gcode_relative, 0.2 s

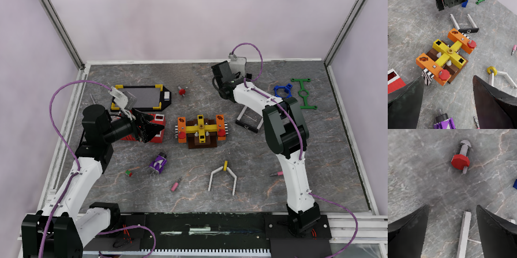R 524 -153 67, 70 -39 -60, -32 -92 22, 59. L 289 157 216, 60 -78 -18, -73 -62 28, 59. Camera -172 6 956, 50 3 -86, 1 -100 -3

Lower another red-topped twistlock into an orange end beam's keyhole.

T1 G91 G1 X4.8 Y-8.6 Z-12.5 A4.0 B-4.9 C-7.0 S59.6
T2 G91 G1 X0.0 Y0.0 Z0.0 A0.0 B0.0 C0.0 S60.2
